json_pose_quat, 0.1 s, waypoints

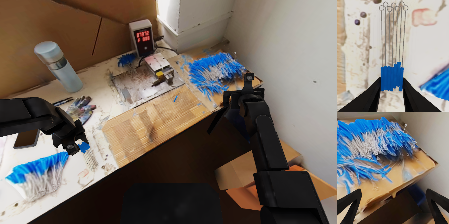R 610 -275 89, 84 -10 -53, -2 -99 16, 99. L 402 364 20, -19 -17 -97, -61 79 -2, 34. Base. Camera 217 25 600, 50 0 -87, 0 -100 0
{"right": {"position": [0.610, -0.275, 0.089], "rotation": [0.074, 0.873, 0.029, 0.481], "gripper": 0.099}, "left": {"position": [0.402, 0.364, 0.020], "rotation": [0.117, 0.320, -0.939, 0.050], "gripper": 0.034}, "base": [0.000, 0.000, 0.000]}

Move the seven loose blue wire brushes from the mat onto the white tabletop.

{"right": {"rotation": [0.077, 0.873, 0.029, 0.481]}, "left": {"position": [0.400, 0.365, 0.018], "rotation": [0.117, 0.315, -0.941, 0.047], "gripper": 0.045}, "base": [0.000, 0.000, -0.001]}
